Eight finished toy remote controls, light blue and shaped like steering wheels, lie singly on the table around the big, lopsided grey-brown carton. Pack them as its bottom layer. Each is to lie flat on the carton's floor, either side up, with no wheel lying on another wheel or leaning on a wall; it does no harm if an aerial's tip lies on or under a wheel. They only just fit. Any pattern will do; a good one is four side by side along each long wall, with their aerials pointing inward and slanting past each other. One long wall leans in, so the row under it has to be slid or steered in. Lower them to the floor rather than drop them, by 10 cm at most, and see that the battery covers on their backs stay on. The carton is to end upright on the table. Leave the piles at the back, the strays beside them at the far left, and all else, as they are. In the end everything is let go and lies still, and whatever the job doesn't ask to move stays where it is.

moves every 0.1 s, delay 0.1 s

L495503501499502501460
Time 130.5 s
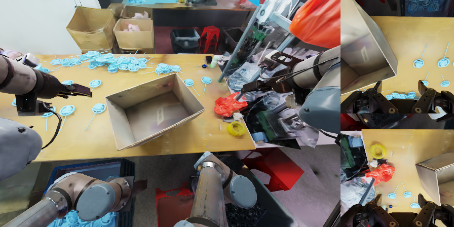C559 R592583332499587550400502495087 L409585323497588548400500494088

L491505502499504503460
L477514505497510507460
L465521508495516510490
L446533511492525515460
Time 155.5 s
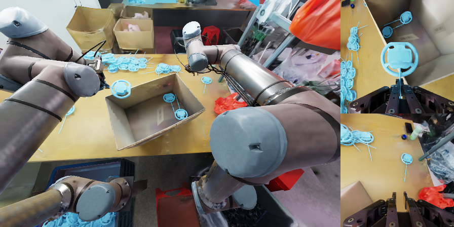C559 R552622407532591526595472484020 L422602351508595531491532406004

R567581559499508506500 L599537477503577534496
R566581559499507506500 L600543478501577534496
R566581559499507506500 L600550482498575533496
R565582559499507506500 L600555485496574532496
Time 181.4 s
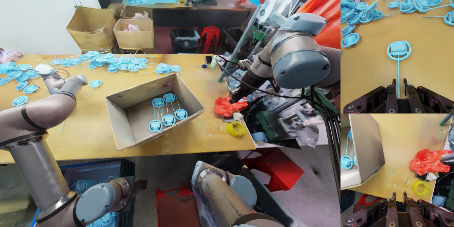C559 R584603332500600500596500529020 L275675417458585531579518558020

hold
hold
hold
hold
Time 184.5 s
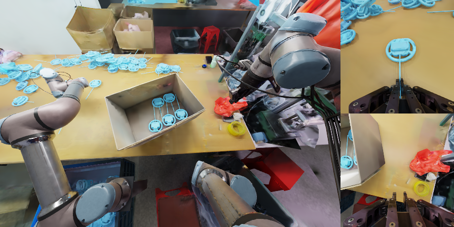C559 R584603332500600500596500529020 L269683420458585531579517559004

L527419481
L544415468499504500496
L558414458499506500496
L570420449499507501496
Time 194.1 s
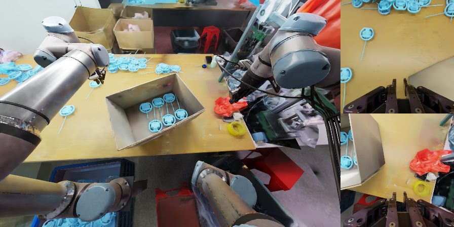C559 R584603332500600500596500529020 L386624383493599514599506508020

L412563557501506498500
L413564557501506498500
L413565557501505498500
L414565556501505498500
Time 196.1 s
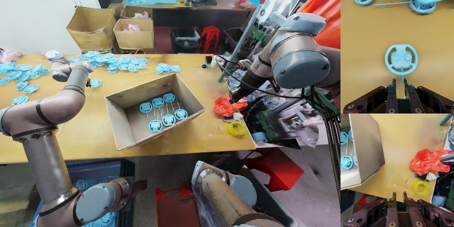C559 R584603332500600500596500529020 L319675427500599517600501494020

hold
hold
L502504498500498499516
L504507497500497499516
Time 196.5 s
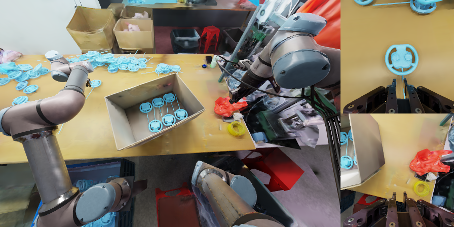C559 R584603332500600500596500529020 L319675427501599517600500494020

L507515496500495499516
L508521495500494500516
L508524498500495500506
L507527501500496500500
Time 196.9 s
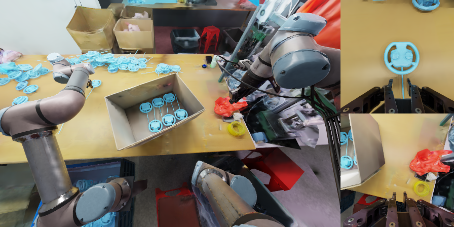C559 R584603332500600500596500529020 L320679426501599517600500497036

L505525502
L503523503
L503519502
L502513502
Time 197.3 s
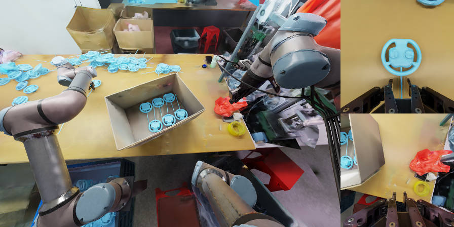C559 R584603332500600500596500529020 L321684426501599517600499500036

L502508501
L502505501
L502503500
L501502500
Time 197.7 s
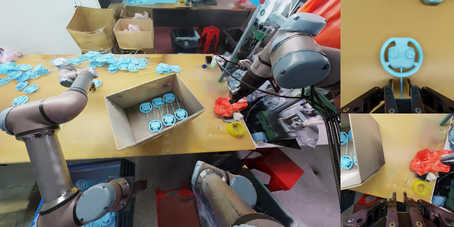C559 R584603332500600500596500529020 L321687427501599517600499500036

L501502500
hold
hold
hold
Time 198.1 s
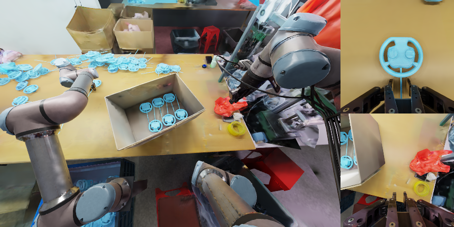C559 R584603332500600500596500529020 L321687427501599517600499500036

hold
hold
L500499500500500500464
L500500500500500500464
L500499500500500500464
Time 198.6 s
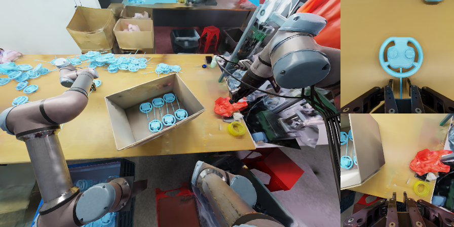C559 R584603332500600500596500529020 L321687427500599517600500500036

hold
L500493500500501500475
L499487500500501500491
L500472500500500500495
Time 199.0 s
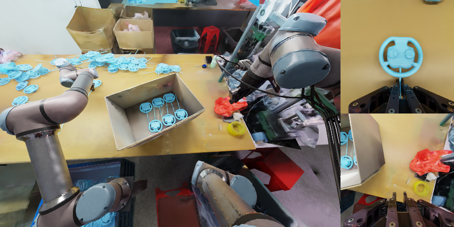C559 R584603332500600500596500529020 L321687427501599517600499500005

L501457500501499500495
L510435495501495500495
L518420490500491500495
L534411481500483500495
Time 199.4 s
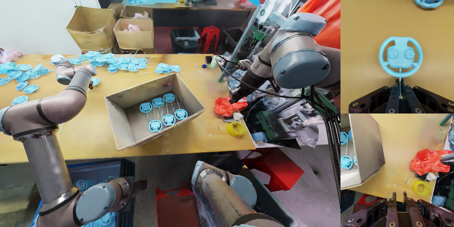C559 R584603332500600500596500529020 L322679426501599517600499501005

L547408472499477500495
L560411464499470500495
L570415458499466499495
L578422452500462499495
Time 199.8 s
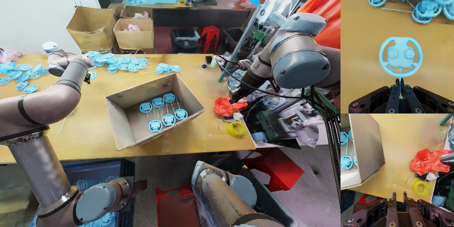C559 R584603332500600500596500529020 L332658421498599516598499518005

L582428449500459499495
L586433447501457500495
L588437445501456500495
L590440444502455500495
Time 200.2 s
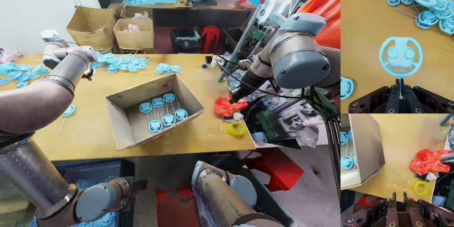C559 R584603332500600500596500529020 L351640410494599514587499549005

L591442443502455501495
L592445443503455501495
L592447442503454501495
L593449442504454501495
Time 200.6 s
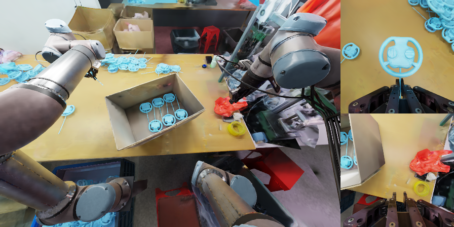C559 R584603332500600500596500529020 L374627397488599511563498578005

L593450441505454502495
L594453441505454502495
L595456440506454502495
L596460439507453503495
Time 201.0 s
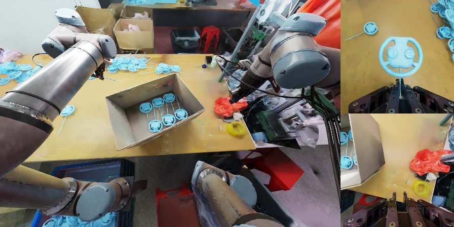C559 R584603332500600500596500529020 L396615383483598509529496596005

L597464438507453503495
L598473437508453503495
L598480436509452504495
L597497436510452503495
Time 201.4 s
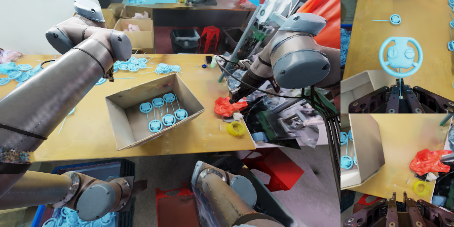C559 R584603332500600500596500529019 L420606369478597506490491599005

L596512436510452503495
L589535440510452502495
L582553443510453501495
L569572447509453500495
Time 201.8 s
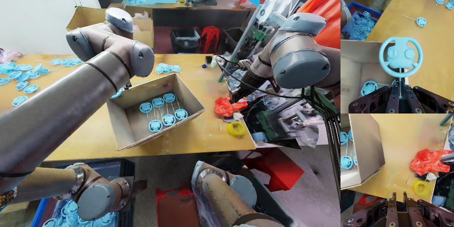C559 R584603332500600500596500529019 L443609355473596504453483587005

L557586451509453499495
L540598457508452497495
L527605461506451496495
L508608470504450494495
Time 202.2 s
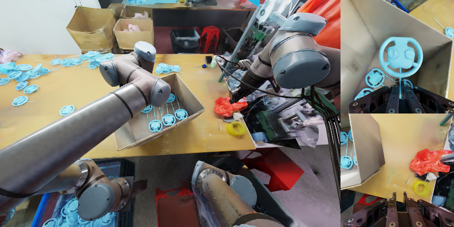C559 R584603332500600500596500529019 L458628343473596500423478560005

L493608477501449493495
L481599484499451493495
L472589489497453494495
L471573492496459495495
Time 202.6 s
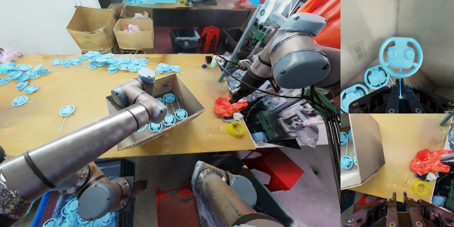C559 R584603332500600500596500529019 L458653337479597492405482524005

L471561494496465496495
L477545495497473497495
L481534496497480498495
L488521497498487498495
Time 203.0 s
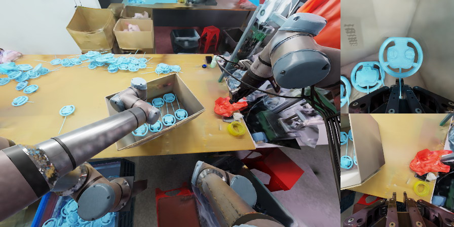C559 R584603332500600500596500529019 L452669335486598484401485494005

L492513498499493499495
L496507499499496499495
L498503500
hold
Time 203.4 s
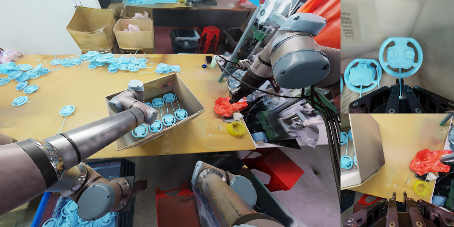C559 R584603332500600500596500529019 L450673335489598481402486486005

hold
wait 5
L499504500
L498508500
L497516501500499500495
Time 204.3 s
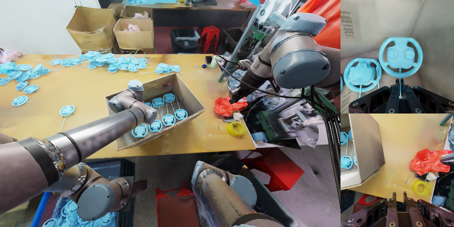C559 R584603332500600500596500529019 L449673335490598481402487486005

L497524501
L498528501
L499530502
L500527501
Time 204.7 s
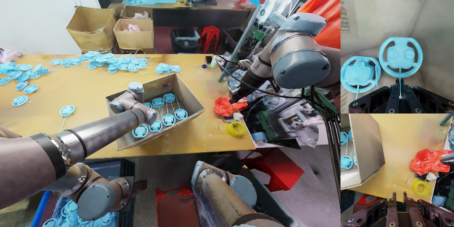C559 R584603332500600500596500529019 L449678336490598481402487485005

L500524501
L500518500
L500513500
L500508499
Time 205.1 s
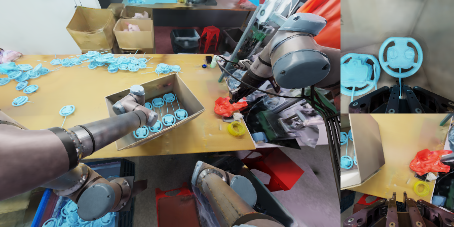C559 R584603332500600500596500529019 L449684336490598481402487485005

L499505499
L499503499
L499502498
L499501498
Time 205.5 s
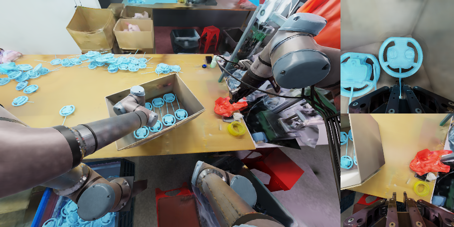C559 R584603332500600500596500529019 L449685336490598481402487485005

hold
hold
hold
L500499500500500500525
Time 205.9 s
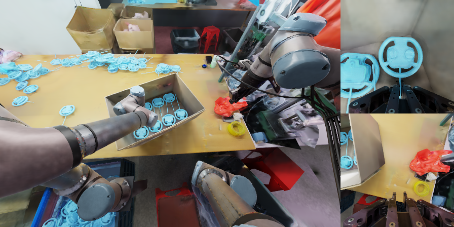C559 R584603332500600500596500529019 L449685336490598481402487485005

L501499500500500500525
L501492500500500500525
L502486500500500500525
L505472498501499500516
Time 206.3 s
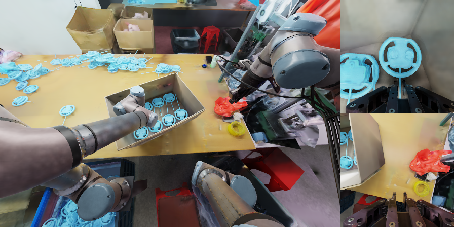C559 R584603332500600500596500529019 L449684335489597480402486485029

L508459496
L512438487504493502500
L514421479505488504500
L511405474508478507500
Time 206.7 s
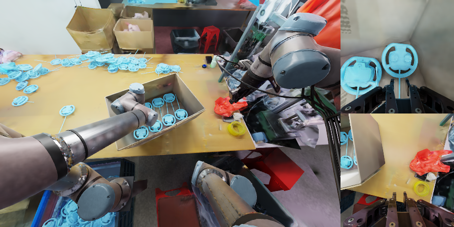C559 R584603332500600500596500529019 L451674334489598482403486482030

L506393473510470509500
L495386480512462509500
L485382487513457510500
L472382497514452509500
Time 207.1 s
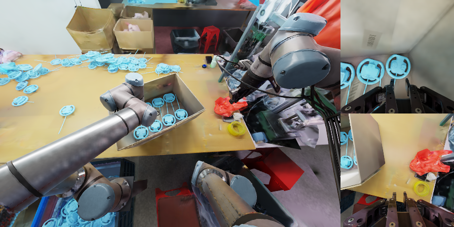C559 R584603332500600500596500529019 L452652328486598486410482460030

L461384505514449509500
L447390512514446508500
L436397516514443507500
L421414517514442506500
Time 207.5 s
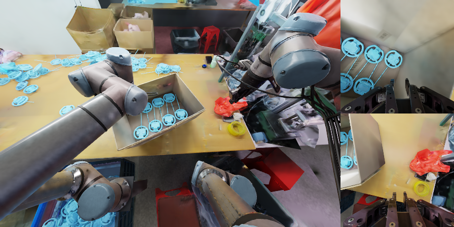C559 R584603332500600500596500529019 L442621329483598491440482422030

L409430517514441506500
L397456515515441505500
L389477513515441504500
L385502511514443504500
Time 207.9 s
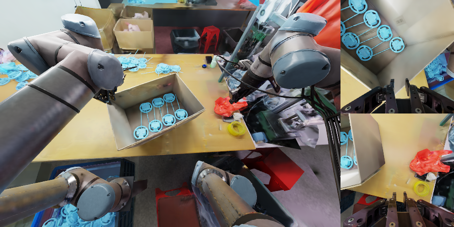C559 R584603332500600500596500529019 L423607333482598493479490403030

L384520511514445503500
L385536510513448502500
L387548509512450502500
L389556509512451502500
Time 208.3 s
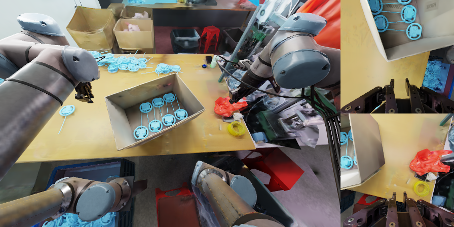C559 R584603332500600500596500529019 L396610336482598497525501403030

L390561509512452501500
L392565508511453501500
L393568508511454501500
L394570508511455500500
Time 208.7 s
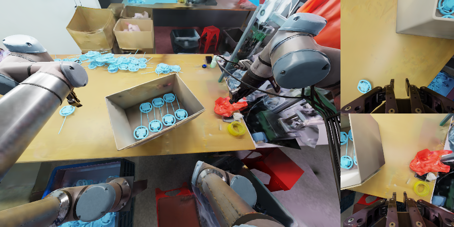C559 R584603332500600500596500529019 L367626338482598499565511425030

L395571508511455500500
L396572508511456500500
L396572508511456499500
L397573508511456499500
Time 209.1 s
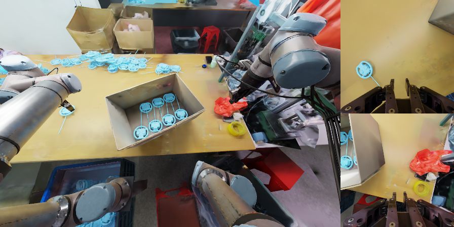C559 R584603332500600500596500529019 L345641340482598501585516450030

L397572509511456499500
L403569508511459499500
L408566508510461499500
L421558507508467499500
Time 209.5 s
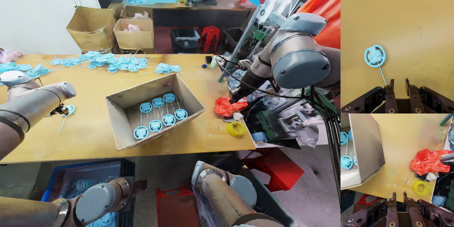C559 R584603332500600500596500529019 L318660342482598504598519489030

L432551506507471499500
L448539504506478499500
L461530504504484499500
L474519503503490500500
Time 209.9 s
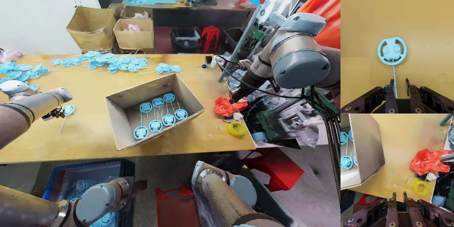C559 R584603332500600500596500529019 L304670343482598505598518511030

L484512502502494500500
L491506501501497500500
L495503501
L497501501
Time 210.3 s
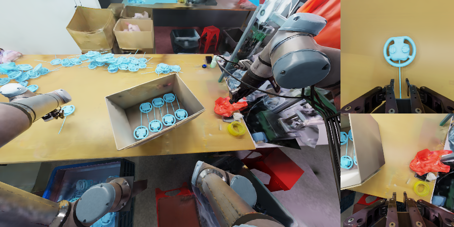C559 R584603332500600500596500529019 L300674343482598505597517517030

L498501501
hold
hold
hold
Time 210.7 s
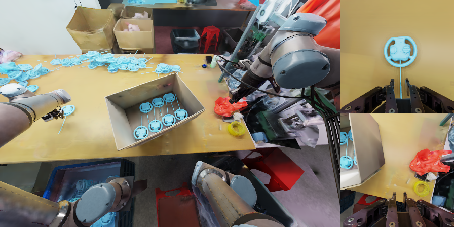C559 R584603332500600500596500529019 L299674344482598505597517518030

hold
L500504501500499500500
L500508502
L500517502500498500500
L499524503
L498528503500498500500
L497531502
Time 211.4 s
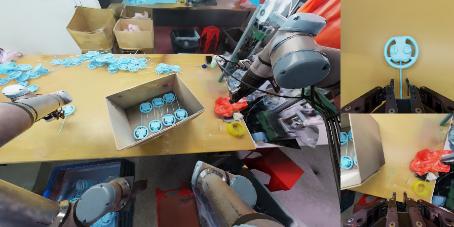C559 R584603332500600500596500529019 L299677344481598505597517519030

L497528501
L497524501
L498518500
L499513499
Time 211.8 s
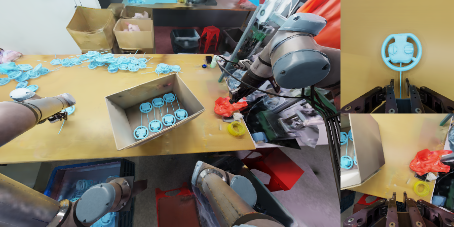C559 R584603332500600500596500529019 L298684345481598505596517520030

L500508499
L500505499
L501503498
L501502498
